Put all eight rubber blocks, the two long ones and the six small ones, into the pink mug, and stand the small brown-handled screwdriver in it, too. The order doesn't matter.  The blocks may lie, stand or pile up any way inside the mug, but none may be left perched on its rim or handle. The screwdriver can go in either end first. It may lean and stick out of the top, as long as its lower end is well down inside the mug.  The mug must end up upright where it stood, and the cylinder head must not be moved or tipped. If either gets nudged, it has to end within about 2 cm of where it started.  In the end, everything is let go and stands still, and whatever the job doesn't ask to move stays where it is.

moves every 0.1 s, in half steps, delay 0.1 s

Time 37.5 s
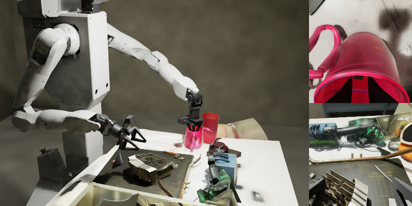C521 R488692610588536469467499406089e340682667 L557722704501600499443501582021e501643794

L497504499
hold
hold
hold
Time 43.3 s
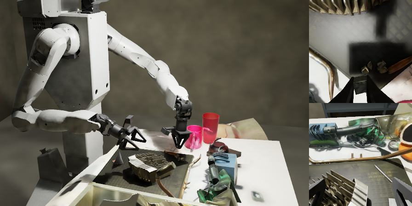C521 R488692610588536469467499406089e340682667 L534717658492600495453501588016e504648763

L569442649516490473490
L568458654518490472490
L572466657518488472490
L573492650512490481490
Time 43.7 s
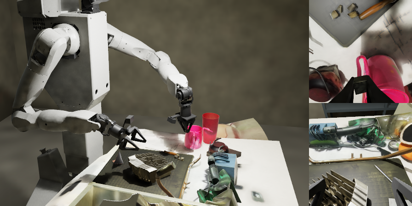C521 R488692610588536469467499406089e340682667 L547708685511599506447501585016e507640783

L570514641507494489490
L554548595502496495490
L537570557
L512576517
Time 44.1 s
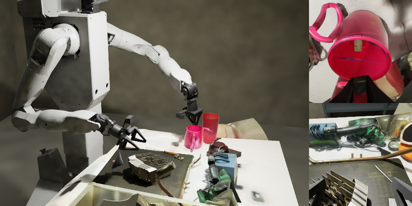C521 R488692610588536469467499406089e340682667 L560711708519598511443502582016e504635797

L497564492
L498540484
L503528486
L505520496
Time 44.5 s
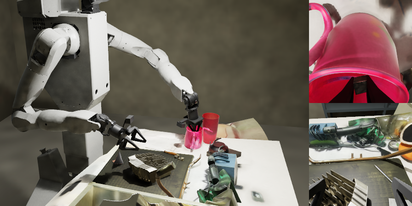C521 R488692610588536469467499406089e340682667 L560722708518598511443501582016e503640795

L504516499
L502510499500500500514
L501504497500502500505
hold
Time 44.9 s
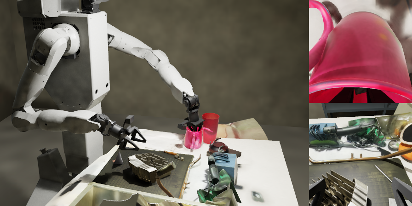C521 R488692610588536469467499406089e340682667 L561725708518598511443501582017e503641793

hold
hold
hold
hold
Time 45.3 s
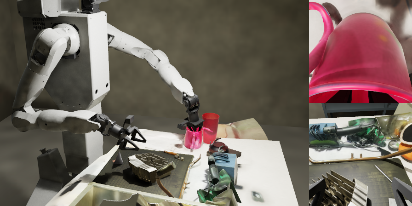C521 R488692610588536469467499406089e340682667 L561725707518598511444501583021e503641793

hold
hold
L494464496
L488432491
L472404470499508504500
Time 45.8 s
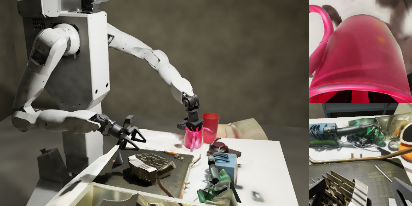C521 R488692610588536469467499406089e340682667 L559723707517598511444500583021e503640793

L478386451498514505500
L467418414497544516508
L452462385495570527508
L445508371496582536507
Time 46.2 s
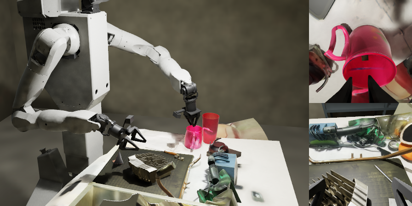C521 R488692610588536469467499406089e340682667 L555707699514599509457498590021e506635793

L443532372498582535500
L453550387499578532500
L457554392497576533500
L467554410497558527500
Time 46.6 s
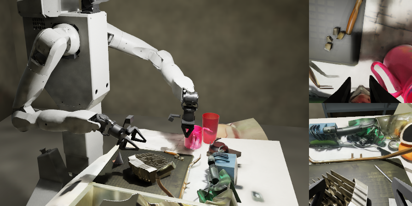C521 R488692610588536469467499406089e340682667 L543714675491599507519495598025e510638771

L474552422498542518500
L483546447499520509500
L488542466499508504500e498502454
L494534483e501496472
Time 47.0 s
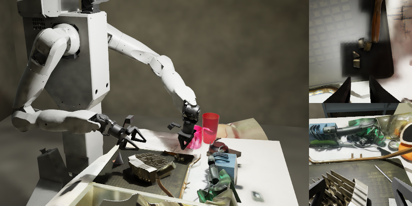C521 R488692610588536469467499406089e340682667 L538723661482598508544501590025e510641754

L502532499
L507516495
L502518499
L497514497
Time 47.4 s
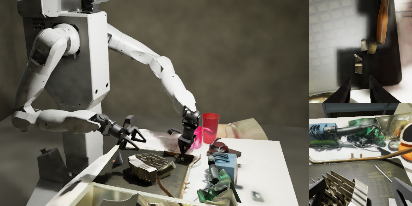C521 R488692610588536469467499406089e340682667 L539729661482598509544500590025e509642751

L497512497
L496510499
L498508501e504494499
L498504501e504492499
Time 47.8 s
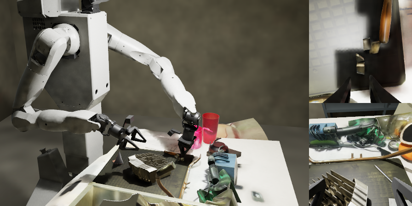C521 R488692610588536469467499406089e340682667 L539731660482598508544500590025e509642750

hold
L503494497
L503494497
hold
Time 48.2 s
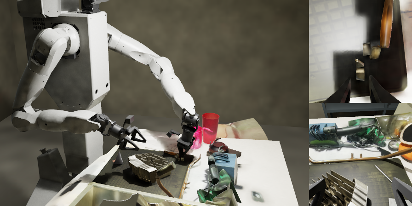C521 R488692610588536469467499406089e340682667 L538733661481598509545500590025e509642750

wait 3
L500508500
L501516502
L500526500
L499530503
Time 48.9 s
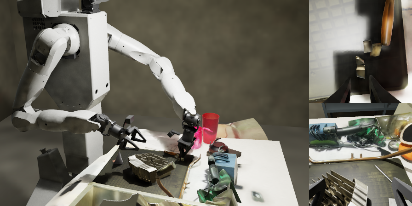C521 R488692610588536469467499406089e340682667 L539733660482598508544501590025e509642749

L496528501
L490528502
L492524501
L494518502
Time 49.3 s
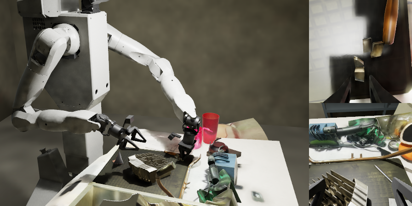C521 R488692610588536469467499406089e340682667 L540737660482598508544501590025e508643748

L496514501
L497512503
L494510502502500499475
L494508502502500499475
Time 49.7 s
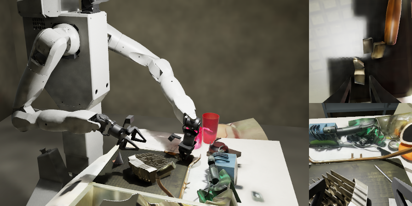C521 R488692610588536469467499406089e340682667 L540738660482598508544501590025e508644747

L494508502500500500485
L494508500500500500490
L494508502500500500490
L495508504500500500490
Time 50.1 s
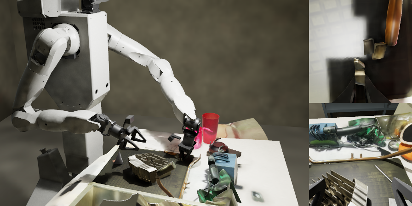C521 R488692610588536469467499406089e340682667 L540738660482598508544500590012e507644747

L495506504
L496506501
L496506499
L494506500
L496506501
L496506501
L496504501
L497504503
L496506501
L496504499
L496504499
L496504501
L502498506
L508490510
L506460511
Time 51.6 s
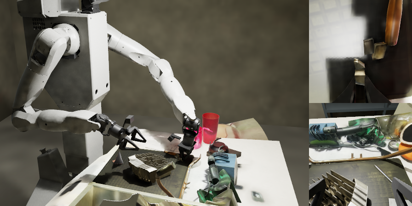C521 R488692610588536469467499406089e340682667 L539738660482598508544500590012e508644748

L509432514
L524402530500478494490
L542384545500454487490
L552388568501436485490
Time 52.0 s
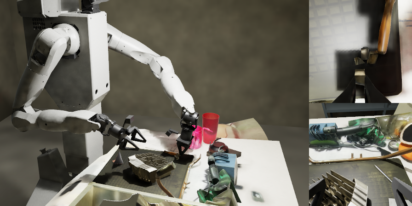C521 R488692610588536469467499406089e340682667 L537729663481598507535500594011e510641756

L555408587502430482490
L551426601504426482490
L545434607503424484490
L547448617501424485490
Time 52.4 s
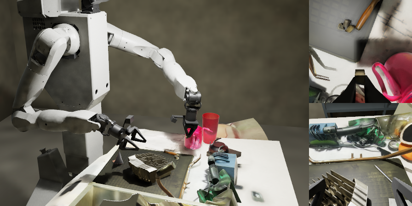C521 R488692610588536469467499406089e340682667 L547713676491600501491499600011e512635774

L552460626501424485490
L549496623503450490490
L542526610503478497490e469504568
L525552563502494499490e476520528
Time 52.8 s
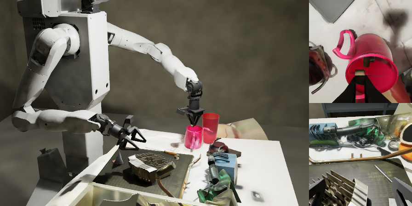C521 R488692610588536469467499406089e340682667 L557707701501600500445501583011e507631794

L507568525
L496558499
L496542489
L502524487
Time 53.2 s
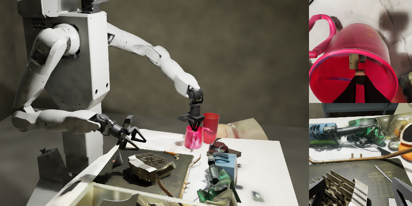C521 R488692610588536469467499406089e340682667 L558720707501600501443500582011e504636797

L505516490
L507508495
L505506496
L505500496500500500514
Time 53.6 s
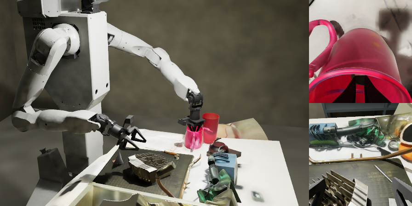C521 R488692610588536469467499406089e340682667 L558724706501600500443501582011e504638795

L504496494498502501505
L504492494
L505490496
L506490498
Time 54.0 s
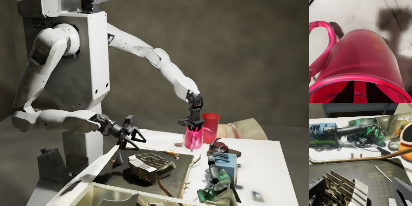C521 R488692610588536469467499406089e340682667 L558725706501600500444501583016e504638794

L506490498
L504492499
L504494499
L502496499
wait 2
L499464498
L500428500
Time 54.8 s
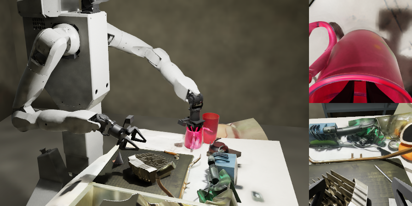C521 R488692610588536469467499406089e340682667 L558725706500600500444501583016e504638795

L492402477499492498500
L490394461501484496500
L461434427499464498510
L440474398498446501510
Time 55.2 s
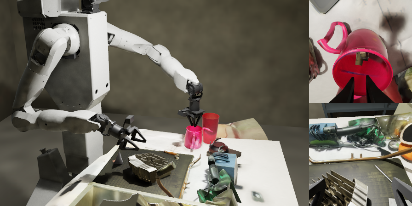C521 R488692610588536469467499406089e340682667 L557710703501600500439500579016e505634796

L426516382498436501508
L413544383499436504500
L415562388499432504500e464596407
L423572398499426504500e318736351
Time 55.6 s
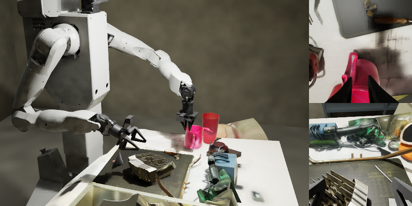C521 R488692610588536469467499406089e340682667 L544708681502600500409502541022e505642783

L450554431501452502500e331706378
L443570438501448504500e296710359
L434594435502438506500e261712327
L426608437501442508500e266688329
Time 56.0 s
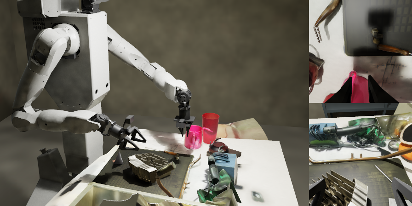C521 R488692610588536469467499406089e340682667 L542710671505600498404506527022e495658770

L421618439502448510500e277664336
L425620457502456512500e296636353
L433620473505464513500e318608372
L440610486505472513500e343582395
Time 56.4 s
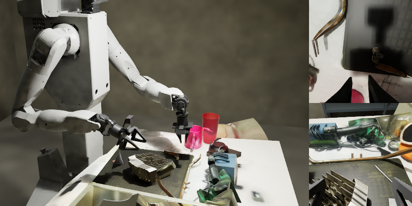C521 R488692610588536469467499406089e340682667 L539717663507600498401507513022e479673756

L446592492504482511500e374560416
L453570494502490510500e405540438
L462544490501496508500e438522459
L478520491
